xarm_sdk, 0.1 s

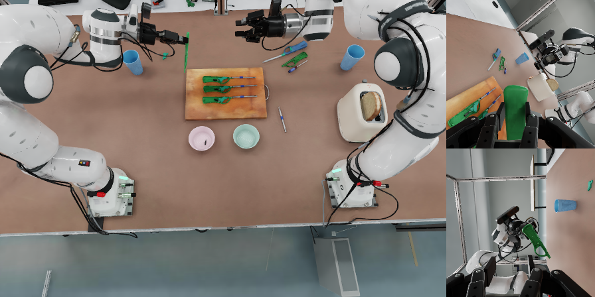R 519 -50 349, -2 100 0, -1 0 -100, 51. L 510 163 305, 3 -94 -33, -54 -30 79, 33. Camera -230 25 1098, 33 0 -94, -4 -100 -1
right.set_servo_cartesian([519.1, -49.7, 349.3, -89.9, 0.5, 1.2])
right.set_gripper_position(485)
left.set_servo_cartesian([510.5, 162.8, 304.7, 113.0, -31.1, -10.7])
left.set_gripper_position(316)

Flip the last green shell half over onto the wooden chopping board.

right.set_servo_cartesian([520.8, -48.5, 348.0, -89.9, 0.4, 1.2])
left.set_servo_cartesian([552.4, 83.1, 335.6, 95.9, -10.1, 0.1])
left.set_gripper_position(0)
